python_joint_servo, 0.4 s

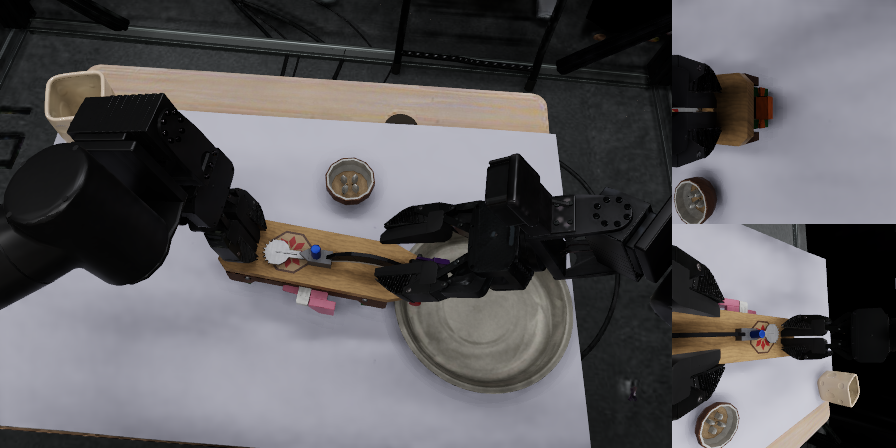R joints -50 -60 54 -125 -52 37 34, 386 -22 164, 8 82 -57, 99 -11 -2, 34. L joints -55 52 -56 -123 172 -55 86, 411 149 122, -3 -31 -95, 99 -14 1, 4. Camera 155 21 759, 41 3 -91, 7 -100 0
right.servo_j([-0.865, -1.052, 0.939, -2.188, -0.905, 0.654, 0.596])
right.gripper.move(0.034)
left.servo_j([-0.962, 0.902, -0.985, -2.141, 3.008, -0.958, 1.496])
left.gripper.move(0.004)

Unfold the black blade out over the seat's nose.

right.servo_j([-1.063, -0.803, 0.992, -2.187, -0.914, 1.089, 0.511])
left.servo_j([-0.957, 0.904, -0.990, -2.137, 3.003, -0.961, 1.492])
left.gripper.move(0.003)
